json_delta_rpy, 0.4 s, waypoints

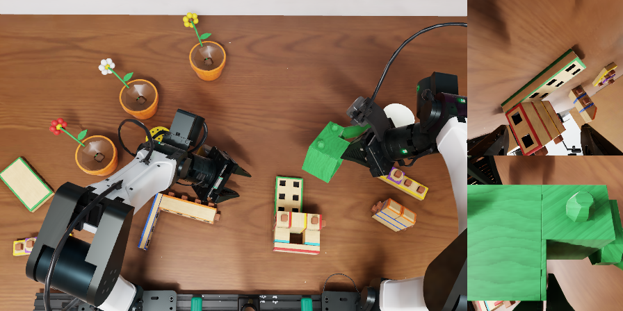R 289 -189 180, 9 65 -75, 73 -55 -39, 2. L 258 18 77, -7 -76 -64, 72 -48 50, 47. Camera 24 31 901, 34 0 -94, 0 -100 0

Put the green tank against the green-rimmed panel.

{"right": {"position": {"x": -15.3, "y": 55.6, "z": -22.3}, "rotation": {"roll": -5.3, "pitch": -21.8, "yaw": 30.0}, "grip": 0.00}, "left": {"position": {"x": -4.7, "y": -3.2, "z": -1.2}, "rotation": {"roll": -1.0, "pitch": 2.1, "yaw": -0.5}, "grip": 0.53}}
